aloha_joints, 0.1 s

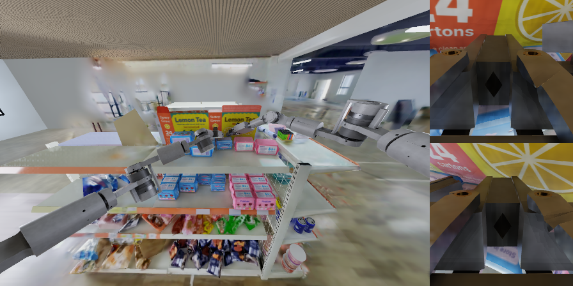R joints 5 65 5 -38 109 37 5, 938 -86 456, 63 57 -53, 47 -82 -33, 0. L joints 6 97 -35 -41 -13 53 -65, 927 -26 449, 86 -30 -41, -25 -95 17, 0. Torso joints 151. Base. Camera 96 -1 792, 90 2 -44, 1 -100 -1
[0.101, 1.698, -0.608, -0.718, -0.233, 0.929, -1.142, 0.00, 0.081, 1.139, 0.096, -0.660, 1.906, 0.643, 0.081, 0.00, 0.151, 0.000, 0.000, 0.000]

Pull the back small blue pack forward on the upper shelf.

[0.091, 1.687, -0.562, -0.716, -0.267, 0.917, -1.159, 0.00, 0.081, 1.142, 0.099, -0.652, 1.908, 0.646, 0.075, 0.00, 0.151, 0.000, 0.000, 0.000]
